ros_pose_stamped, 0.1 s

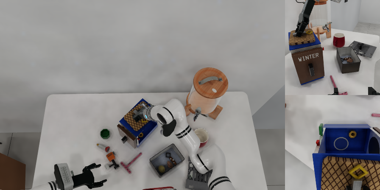R 496 48 226, 36 34 -87, -70 72 -1, 26. L 241 222 203, 30 -78 -56, -93 -36 0, 62. Camera 55 46 1328, 44 -2 -90, -7 -100 -1
right_pose: {position: {x: 0.4960, y: 0.0481, z: 0.2263}, orientation: {x: -0.363, y: 0.895, z: 0.094, w: 0.241}}
right_gripper: {position: 0.0259}
left_pose: {position: {x: 0.2409, y: 0.2221, z: 0.2035}, orientation: {x: 0.727, y: -0.500, z: 0.388, w: 0.266}}
left_gripper: {position: 0.0620}

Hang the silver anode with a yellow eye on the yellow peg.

right_pose: {position: {x: 0.4960, y: 0.0482, z: 0.2265}, orientation: {x: -0.363, y: 0.895, z: 0.093, w: 0.242}}
right_gripper: {position: 0.0220}
left_pose: {position: {x: 0.2411, y: 0.2220, z: 0.2035}, orientation: {x: 0.727, y: -0.500, z: 0.388, w: 0.266}}
